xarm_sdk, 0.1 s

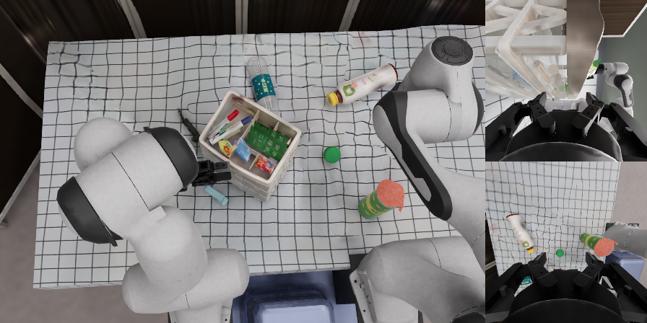R 321 -245 297, -5 -1 -100, -100 -3 5, 85. L 270 154 190, 7 -100 1, 0 0 100, 85. Camera -61 141 1352, 29 -2 -96, -6 -100 0
right.set_servo_cartesian([321.4, -245.4, 297.4, 177.3, -0.6, -88.4])
right.set_gripper_position(850)
left.set_servo_cartesian([269.6, 154.3, 190.3, 89.7, -0.1, 3.9])
left.set_gripper_position(849)

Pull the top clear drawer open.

left.set_servo_cartesian([261.3, 150.4, 191.2, 90.3, 0.2, 3.1])
